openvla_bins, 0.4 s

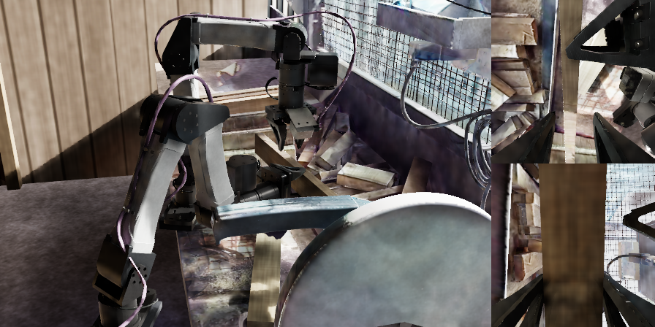R 121 44 1220, 76 -23 60, 1 -93 -37, 56. L 102 -46 1251, 0 92 39, -94 14 -32, 40. Camera 665, 0 -92 -39

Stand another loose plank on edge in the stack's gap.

128 128 128 128 128 128 43 132 153 140 127 133 129 142
